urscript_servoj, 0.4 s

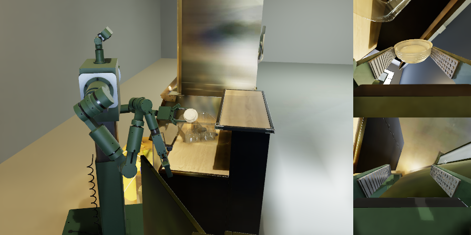R joints 123 -85 72 133 17 -147 -150, 316 -442 165, 28 -2 -96, 0 -100 2, 85. L joints -67 -89 103 -120 -83 24 -41, 509 202 211, 80 -58 10, 27 52 81, 78. Camera 174 -1706 900, 13 93 -34, 99 -14 0
servoj([2.1544, -1.4756, 1.2492, 2.3188, 0.2904, -2.5601, -2.6245]) # right
rq_move(0) # right
servoj([-1.1675, -1.5450, 1.8028, -2.1012, -1.4568, 0.4113, -0.7140]) # left
rq_move(21) # left

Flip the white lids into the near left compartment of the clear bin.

servoj([-1.0799, -1.5172, 1.5309, -2.1513, -1.6517, 0.4755, -1.2950]) # left
rq_move(58) # left
